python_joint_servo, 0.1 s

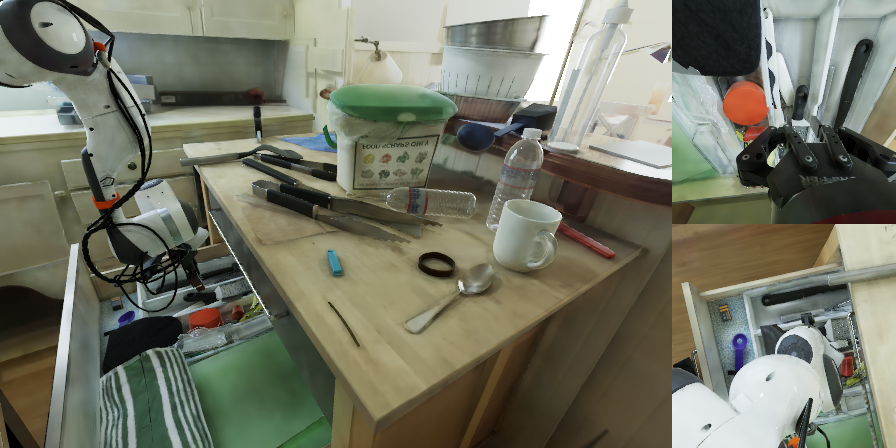R joints 28 65 -17 -111 -59 192 100, 506 174 -328, 22 1 -98, 31 95 7, 38. Camera 197 -636 312, 66 59 -48, 68 -73 4
arm.servo_j([0.496, 1.126, -0.288, -1.932, -1.024, 3.347, 1.752])
arm.gripper.move(0.038)

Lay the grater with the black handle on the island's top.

arm.servo_j([0.478, 1.125, -0.274, -1.925, -1.022, 3.337, 1.739])
